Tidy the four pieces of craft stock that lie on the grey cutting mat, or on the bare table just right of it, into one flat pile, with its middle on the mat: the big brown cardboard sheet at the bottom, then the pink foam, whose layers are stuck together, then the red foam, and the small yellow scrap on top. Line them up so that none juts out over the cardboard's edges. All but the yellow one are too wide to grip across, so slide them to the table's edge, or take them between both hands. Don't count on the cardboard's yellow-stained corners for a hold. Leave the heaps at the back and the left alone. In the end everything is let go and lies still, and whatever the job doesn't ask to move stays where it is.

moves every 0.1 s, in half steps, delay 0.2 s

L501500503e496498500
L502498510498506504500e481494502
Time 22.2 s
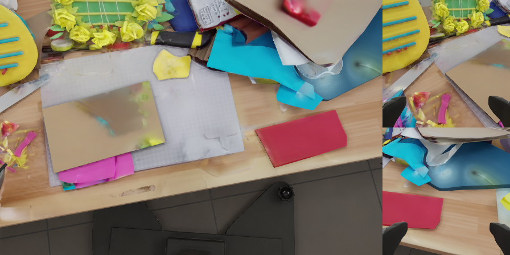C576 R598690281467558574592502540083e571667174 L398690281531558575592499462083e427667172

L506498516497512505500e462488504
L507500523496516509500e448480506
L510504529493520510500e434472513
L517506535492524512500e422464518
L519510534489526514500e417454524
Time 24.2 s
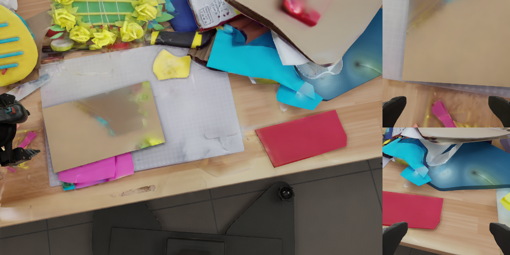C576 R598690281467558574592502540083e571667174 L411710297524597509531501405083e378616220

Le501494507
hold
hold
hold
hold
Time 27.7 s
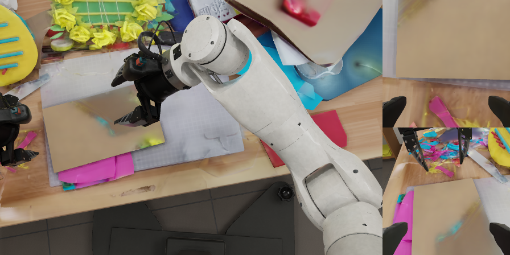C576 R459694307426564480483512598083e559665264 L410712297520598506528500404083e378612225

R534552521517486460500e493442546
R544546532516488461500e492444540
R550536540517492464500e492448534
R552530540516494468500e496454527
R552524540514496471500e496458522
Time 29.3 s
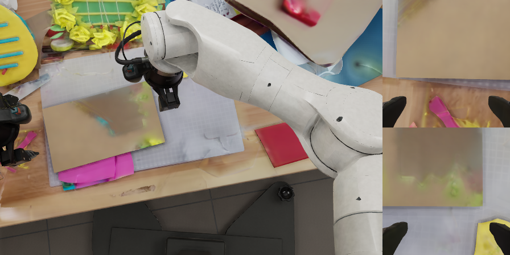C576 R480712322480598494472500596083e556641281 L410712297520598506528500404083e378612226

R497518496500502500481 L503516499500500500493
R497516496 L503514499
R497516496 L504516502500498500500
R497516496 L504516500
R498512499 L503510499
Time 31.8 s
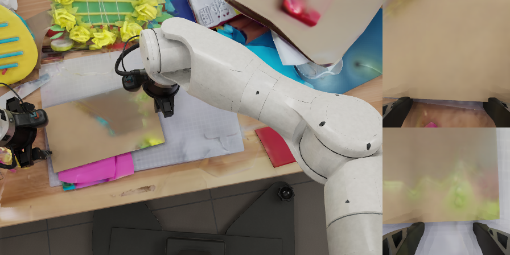C576 R478723321480598495475500597050e552645280 L414723298520598506530500404071e380610236

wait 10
R496500498 L500498500
R494500499 L500494500
R490500497 L504494500
R488500497 L507496503
R488500497 L509498504
R490500497 L506498505
R491500496 L506500501
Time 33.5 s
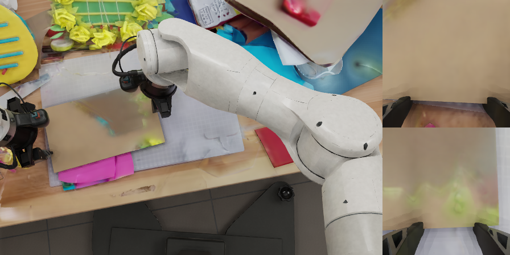C576 R476723321480598495475500597050e551645280 L415723298519598506530500405070e380609236

R491500496 L508498502
R491498496 L508496502
R491496496 L508494502
R491490496 L508490502
R492486494 L508486502
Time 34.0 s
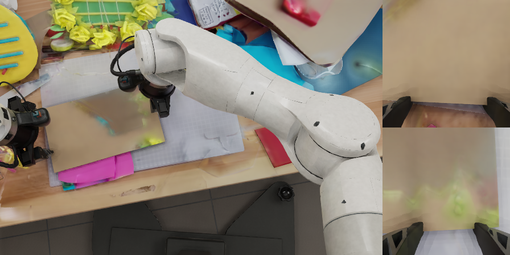C576 R476723321480598495476500597050e551645280 L415723298519598506530500405070e381609236

R491480496 L506480505
R491476496 L507478503
R491474496 L507478503
R491474496 L507478503
R490482497 L506484505
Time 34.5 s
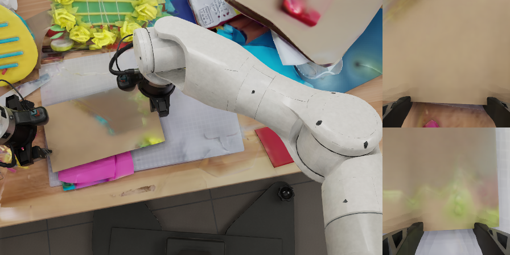C576 R476721320481598495476500597050e551644280 L415720298519598506530500405070e380609235

R491488496 L506492505
R489492495 L505496503
R489492495 L505496503
R489492495 L505496503
R489492495 L505496503
R491492496 L505496503
R492494494 L506496501
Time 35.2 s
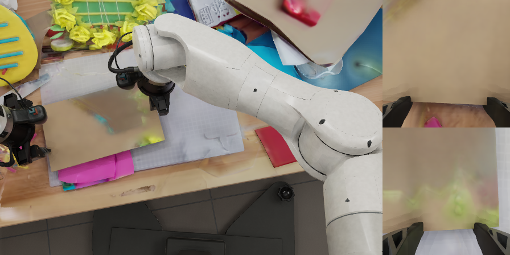C576 R476719321481598496476500597050e552643281 L415718298519598506530500405070e380609233

R492496494 L506496501
R492496494 L505496503
R492496494 L505496503
R492496494 L505496503
R492496494 L505498503
R492496494 L505498503
R492496494 L505496503
R492496494 L505496503
R492496494 L505498503
R503496493 L516498503
R514496494 L529498505
R521498493499502502500 L535498501499504497500
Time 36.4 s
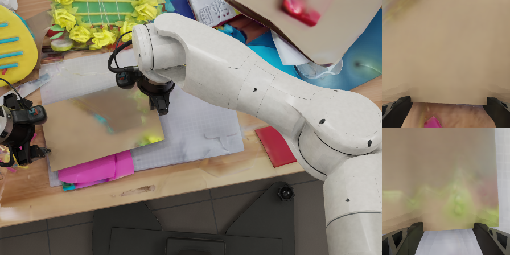C576 R477718321481598496476500597050e553643281 L415718298518598506531500405070e380609234

R520498490 L535498501
R520498492 L534500503
R519498493 L534500503501504498500
R518498491498500504500 L533498500
R518498491 L533498500
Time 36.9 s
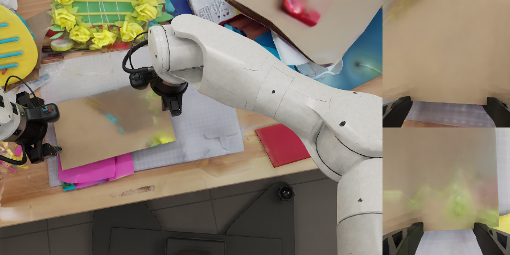C576 R483719320481598496477499597050e559643280 L422718299519598506529500404070e381608238

R520498492499500502500 L535500501
R520498492 L535500501501504498500
R520498492499502502500 L535498501
R520498492 L534498503
R520498492 L534498503501504498500
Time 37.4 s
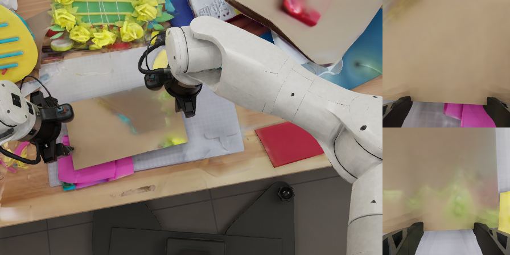C576 R491719320481598496479500598050e566643278 L429718299519598505528500404070e383607242

R518498491 L535498501
R517498493499500502500 L533500500
R517498493 L535500501501504498500
R520498492 L534498503e516490528
R520498492499500502500 L534498503e517488528
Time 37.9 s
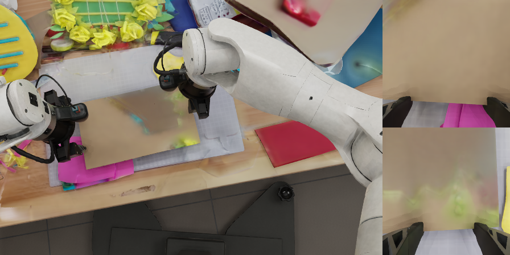C576 R498719319481598497481500598050e572643276 L435718299519598505526500403070e385607246

R518498491 L533496505501504498500
R518498491499502502500 L533496505
R520498492 L534498503
R520498492 L535498501501504498500
R519498493 L535498501
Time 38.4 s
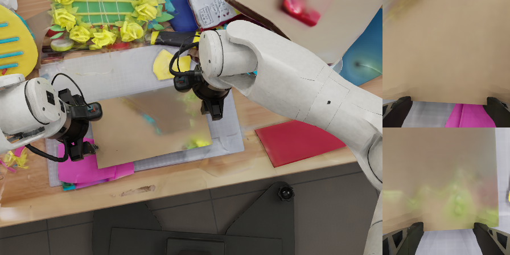C576 R506719318481598497483499599050e579643274 L443718300520598505525500403070e389605253

R519498493498500504500 L534500503e520490527
R518498491 L534500503501504498500e524486529
R518498491499502502500 L532496507
R519498493 L534494508
R519498493 L535496506501504498500
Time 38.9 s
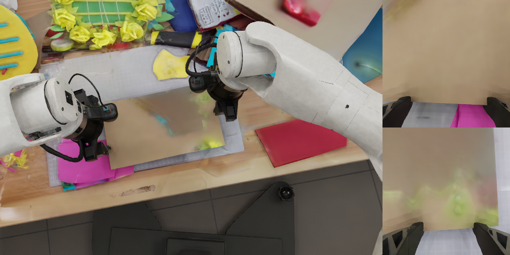C576 R512719318480598497484500599050e583642271 L449719300520598504523499403070e392604258

R506498492 L524498501
R504498491 L521498503
R508498493 L524498505e521488521
R510498494499500502500 L524498505e523484522
R506498492 L520496510
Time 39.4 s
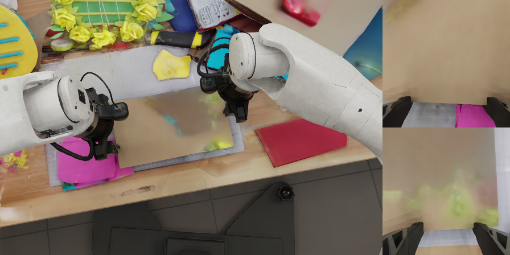C576 R517719318481598498485499599050e587641269 L454719300520598503521499402070e395603261

R506498492 L521496508503502499500
R505498494 L522496509
R503498493 L520498505
R503498493499500502500 L517498506e516488512
R501498494 L517498506501502498500e520486514
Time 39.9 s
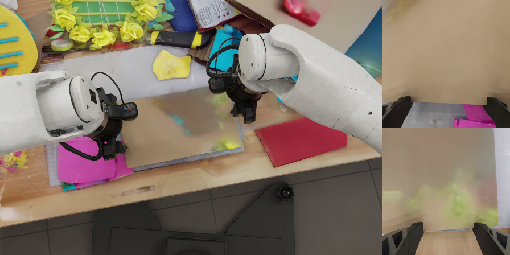C576 R521719317481598498486499599050e590641267 L458718300519598503521499402070e399601265

R500498496 L515494510
R501500494 L515494510
R501500494 L515494510
R500498496 L515496510
R496498494 L512498508e514488509
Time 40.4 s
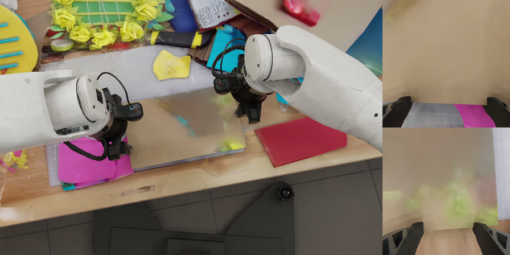C576 R524719317481598498487499599050e592640266 L461719300519598503520499402070e402600267

R496498494 L513498506504502497500e515488510
R498498495 L513494511
R498498495498500504500 L514494507
R500498496 L516494508
R500498496 L517496506
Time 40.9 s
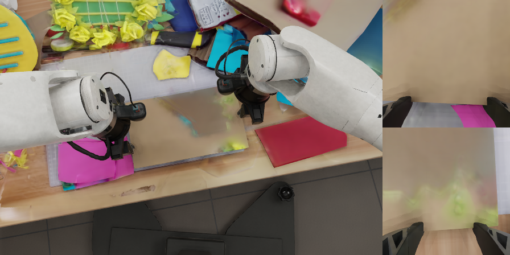C576 R525719317480598498487500599050e593640265 L462719300519598503520499402070e404599269

R500498496 L517496506
R499498493 L516498503e517490510
R498498495 L515498505e519488511
R494498495 L509494509
R492498494 L508494511
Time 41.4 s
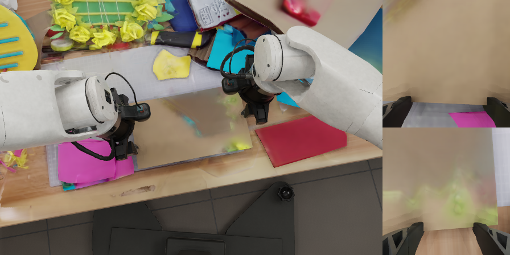C576 R527719317480598498487500599050e594640264 L464719300519598503519499402070e406598270

R492500494 L508494511
R492500494 L507496508
R492498494 L507496508
R491498496 L509494509
R493498497 L509494509
R493498497 L509494509
R491498496 L509494509
R491498496 L509494509
R493498497 L509494509
R493498497 L509494509
R491498496 L509494509
R491506496 L509502509
R493512497 L509510509
R492516494 L508514506
R490516493 L508514506
R492514494 L508510506e517498510
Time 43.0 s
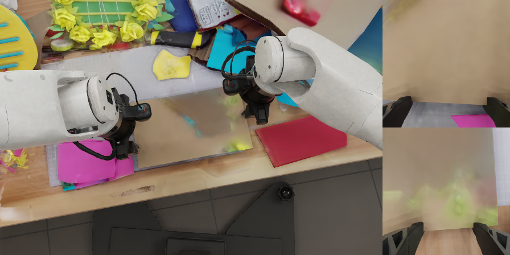C576 R528721317480598498487499599050e594641264 L464721300519598503519500402070e407598271

R491508496 L508506506e517492510
R495504497 L502500505
R500504500 L496500503
R504502500 L495498502
R509500500 L490498502
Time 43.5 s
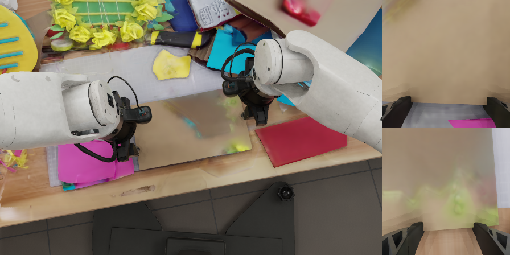C576 R528723317479598498487500599050e594641264 L464723300520598503519499402070e409598273

R513494502 L488492501
R516488503 L487488498e501480494
R513482504 L488482501e503478495
R511478505 L490480502
R509478504501502498490 L491482500499502502469
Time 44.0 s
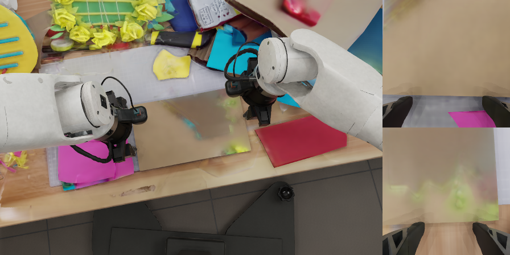C576 R529722316479598497486500599050e594640264 L463721300521598504519500402070e408596271

R511478505501502498490 L489482499499502502469
R511478505501502498494 L490482502501500503483
R511478505 L491482500
R509478504 L491480500
R511478505 L491480500
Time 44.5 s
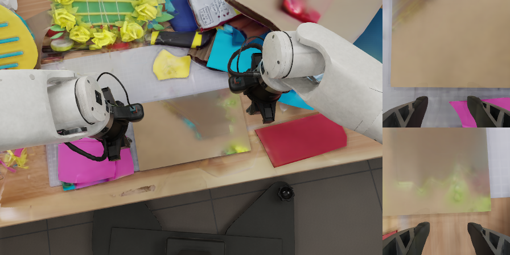C576 R530716316479598497486501599040e596638263 L462715299520598504518500402040e407592269

R508486506 L493490501
R506494505 L493498501
R505498503 L493500501
R505500503 L495500502
R505500503 L495500502
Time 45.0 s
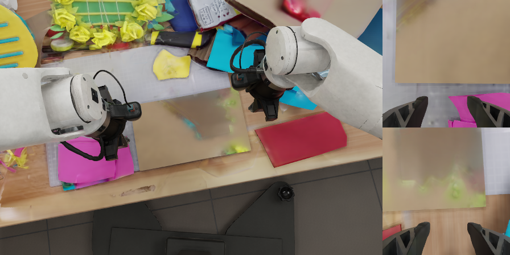C576 R531713317479598497486500599040e597637263 L461713299520598504518500402040e406590267

R505500503 L496500500
R505500503 L497500501
R504500502
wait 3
L492502503e497498496
L472502507504500497500e490494489
L445502509506500496500e482484478
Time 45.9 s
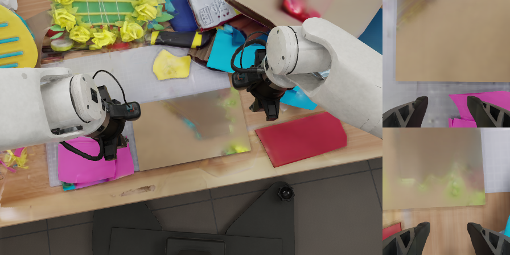C576 R531713317480598497487500599040e597637263 L460713299520598504518500402040e406589266

L422504505506500496500e479480470
L409502496504500495500e475478464
L401500485503502493500e473478456
L400498472503504493500e470478452
L406498455500502491500e471482450
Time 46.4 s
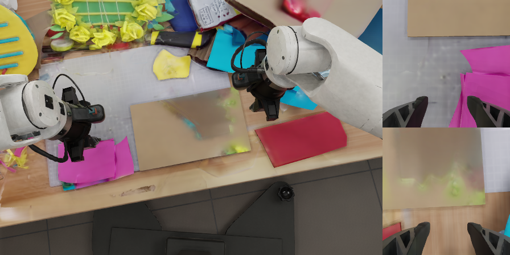C576 R531713317480598497487500599040e597637263 L442714299524597508517504401040e401585260

L421496444499504488500e474486452
L434498439497504488500e477490456
L451498441496504489500e481494462
L466498450497504492500e485496471
L483498470496502494500e491498482
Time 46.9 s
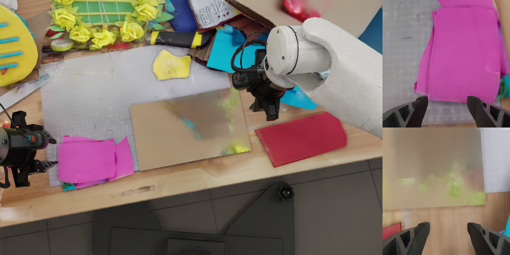C576 R531713317480598497487500599040e597637263 L422713286534594506512502401040e394581248

L494498488e496500494
hold
hold
hold
hold
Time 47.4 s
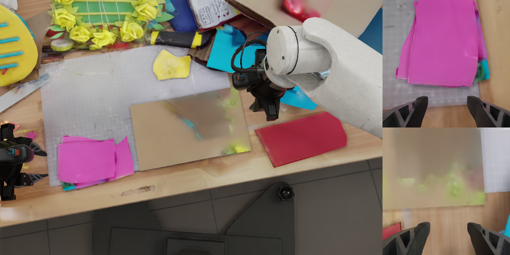C576 R531713317480598497487500599040e597636263 L418713280537593504511500401040e392581244

R491498500501498503500e499500502
R465498499501496507500e491500509
R428496492500494513500e479498521
R396492485498492517500e467496531
R375488478500492518500e459494538
R363486471499490520500e450490543
R358484458498490519500e442484546
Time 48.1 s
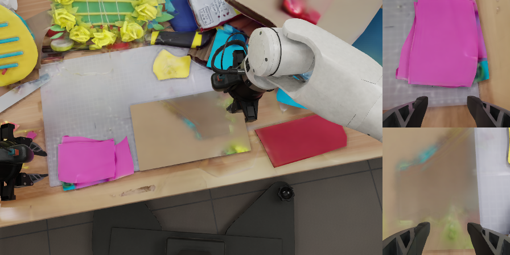C576 R511711315468595497484498599040e590635269 L418713280537593504511500401040e392581244

R363486454497492516500e438478546
R371490445497492512500e432474545
R386494441497494507500e430472539
R405500439e430468535
R424508441497498496500e430466530
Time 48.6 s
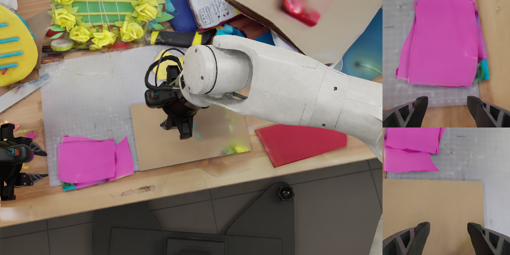C576 R479708304455589492479498598040e577631279 L418713280537593504511500401040e392581244

R442514445497498492500e432466525
R459518456501500489500e438468519
R476520466503502490500e447470512
R487518472503500490500e458476509
R493514479503500490500e468482507
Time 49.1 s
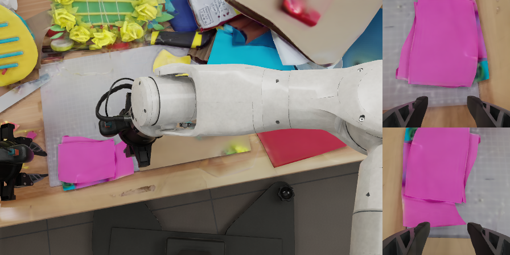C576 R462710291459591491480500598040e560623285 L418713280537593504511500401040e392581244

R495508487e479490503
R498504495e493496501
R499502497
R497500496
R498500495
